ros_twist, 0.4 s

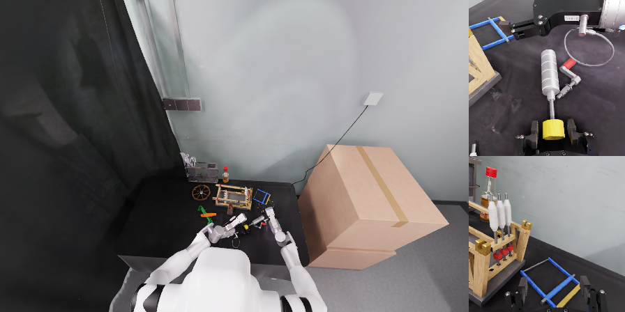R 587 -223 85, 94 31 -12, 33 -90 30, 71. L 440 -99 15, 45 -68 -57, -83 -55 1, 41. Camera -54 -29 1213, 69 3 -73, 7 -100 3

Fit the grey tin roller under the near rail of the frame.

right_twist: {linear: {x: 0.000, y: 0.000, z: 0.000}, angular: {x: 0.00, y: 0.00, z: 0.00}}
right_gripper: {position: 0.071}
left_twist: {linear: {x: 0.001, y: -0.002, z: 0.001}, angular: {x: 0.02, y: -0.01, z: 0.00}}
left_gripper: {position: 0.000}
